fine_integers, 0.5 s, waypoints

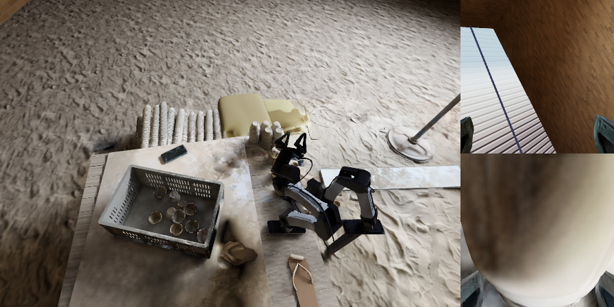R 218 183 -1, 32 86 -39, 94 -35 0, 89. L 254 225 466, 77 -48 43, 63 45 -63, 97. Camera -426 542 1255, 59 -2 -81, -2 -100 2
21786,18330,-114,-18045,-12574,-11912,8902,25416,22454,46579,-1273,12036,-11753,9746

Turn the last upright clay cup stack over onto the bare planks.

19745,13131,4834,-18028,-12519,-11855,9030,25401,22404,46575,-1273,12007,-11749,9812
